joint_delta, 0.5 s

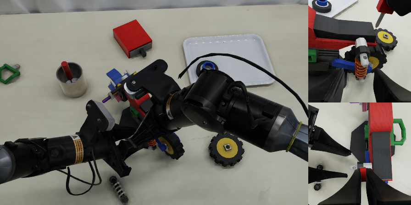R joints 55 89 -72 -5 54 16, 241 -11 207, 30 28 -91, 64 -76 -2, 6. L joints -27 92 -24 56 -42 -44, 231 32 124, 33 -81 -49, -84 -49 25, 37. Camera -6 20 737, 47 -5 -88, -4 -100 4

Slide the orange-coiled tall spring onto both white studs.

R524522512482472532494 L502489512510500498501
